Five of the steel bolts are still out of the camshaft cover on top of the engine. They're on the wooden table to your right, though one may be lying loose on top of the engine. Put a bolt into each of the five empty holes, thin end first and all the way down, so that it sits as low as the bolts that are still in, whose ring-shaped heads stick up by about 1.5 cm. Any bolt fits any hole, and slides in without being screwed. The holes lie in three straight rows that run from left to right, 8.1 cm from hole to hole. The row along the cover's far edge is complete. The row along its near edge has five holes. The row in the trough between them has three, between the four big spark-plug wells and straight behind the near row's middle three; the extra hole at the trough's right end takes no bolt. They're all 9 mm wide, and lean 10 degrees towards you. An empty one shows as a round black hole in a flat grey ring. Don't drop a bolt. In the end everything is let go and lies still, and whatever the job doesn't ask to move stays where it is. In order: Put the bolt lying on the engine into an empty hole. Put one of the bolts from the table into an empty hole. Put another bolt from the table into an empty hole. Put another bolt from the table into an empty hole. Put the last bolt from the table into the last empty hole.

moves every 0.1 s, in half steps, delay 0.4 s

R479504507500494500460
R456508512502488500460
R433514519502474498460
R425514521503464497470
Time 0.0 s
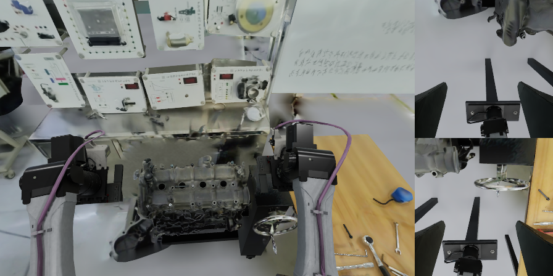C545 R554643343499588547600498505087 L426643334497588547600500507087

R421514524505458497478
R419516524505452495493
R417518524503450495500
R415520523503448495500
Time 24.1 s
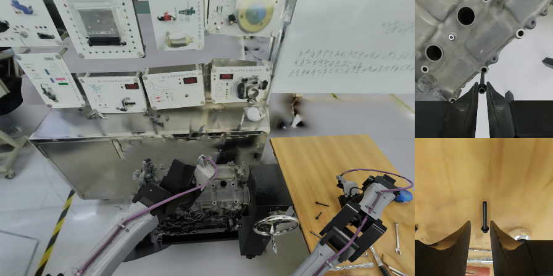C545 R641712344499599515600500507023 L489667347533577555574515434009

hold
hold
hold
R502504500 L504502499498502500492
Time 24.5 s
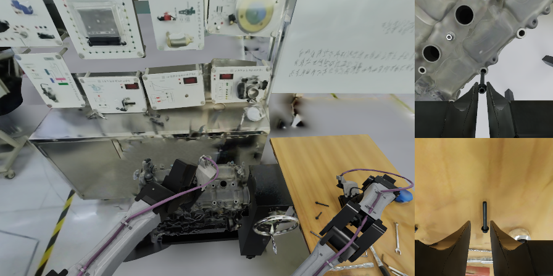C545 R641712344499599515600500507023 L489669347532579553574515434009

R503508497 L508506498
R505512497 L508508498
R505514497 L508506498498502500492
R505514497 L506510501496502501492
R507514496 L505514503
R509510496 L505512503496502501492
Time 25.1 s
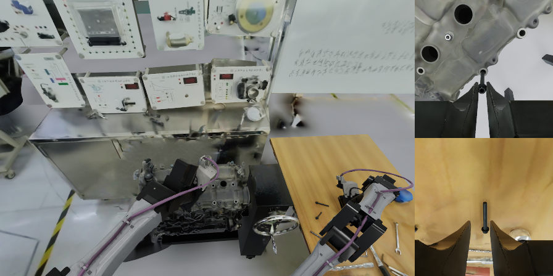C545 R640713344498599515600501507023 L489670347531579552574515434009

R509510496 L505512503496500501492
R509512496502498500500 L503514505497500503492
R507512496 L503512505
R507514494 L503512505496500501492
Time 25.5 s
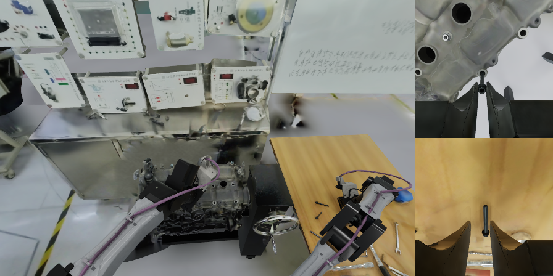C545 R640715344498599514600501507023 L489672348530580551574514434009

R503514495 L503510505496500501492
R501516496 L503510505
R499520494 L503510505496500501492
R496522493 L503510505
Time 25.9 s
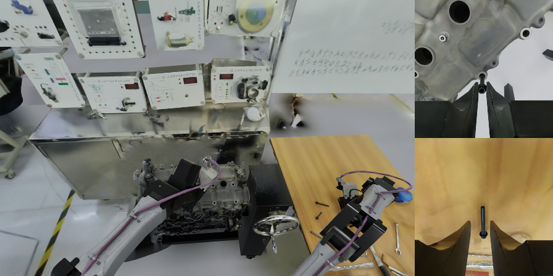C545 R641715344498599514600501507023 L489674348529582549573514434009

R496522493 L503510505496500501492
R494522491 L503508505
R492524490 L503504505
R492524490 L503500503
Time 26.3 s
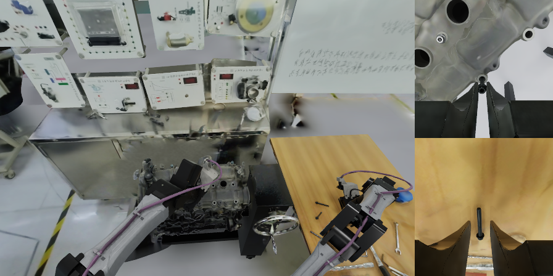C545 R642716344499599515600500507023 L489677349527583548573514434009

R491520488 L502496502
R492518490 L502496502
R492518490 L502496502
R492518490 L502496502
